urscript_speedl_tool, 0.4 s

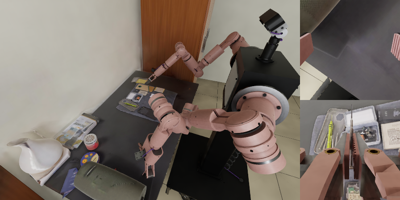R -21 587 935, -67 74 6, 38 28 88, 3. L -36 629 325, -29 95 9, -28 -17 95, 81. Camera 759, 0 63 78, 100 0 0

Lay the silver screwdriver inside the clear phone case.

speedl(in_tool([0.027, -0.061, 0.125, 0.02, 0.00, 0.03]), a=5) # right
rq_move(254) # right
speedl(in_tool([0.000, 0.000, 0.000, 0.00, 0.00, 0.00]), a=5) # left
rq_move(1) # left
